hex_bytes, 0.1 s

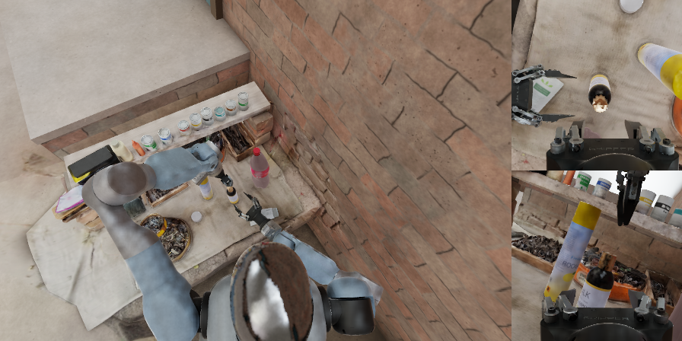R -72 1224 450, -68 12 73, 65 -36 67, 72. L -122 1121 495, 19 97 12, -72 6 69, 55. Camera 1350, 0 90 44, 100 -1 0

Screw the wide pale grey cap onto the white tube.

87183D7AB81192261D2FF7F58017807F06FA697432
